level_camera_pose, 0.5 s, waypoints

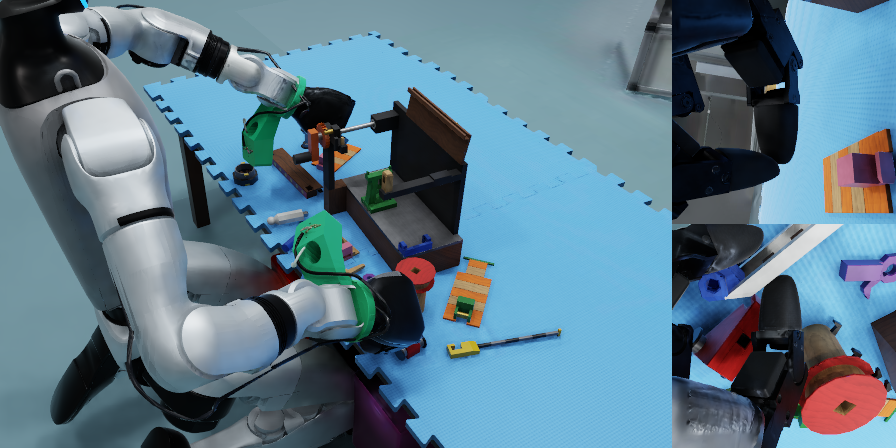R 29 625 606, -28 86 43, 85 1 53, 17, tips 7 74 124, 4 100 117, -42 46 51. L -26 577 991, -1 62 79, -76 -52 39, 0, tips -2 -88 122, -3 -94 119, -46 -48 60. Camera 655, 0 62 79, 100 0 0
R507656402472586543585501553017t500500500i500500500m500500500 L494644498499562579424448539000t500500500i500500500m500500500

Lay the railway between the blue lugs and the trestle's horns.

R507657402472586542584501554000t501506498i501496499 L494644498499562579423449539000
